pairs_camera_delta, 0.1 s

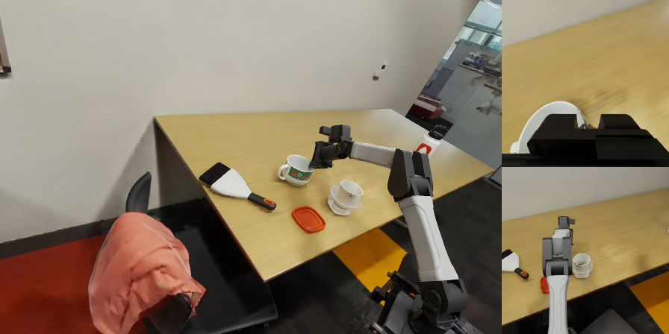R 251 0 1172, -34 7 94, 93 20 32, 7. Camera 656, 28 -78 -56

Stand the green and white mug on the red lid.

position x=+10 y=-27 z=-25 rotation rx=+0.9 ry=-1.1 rz=-0.3 grip=-7
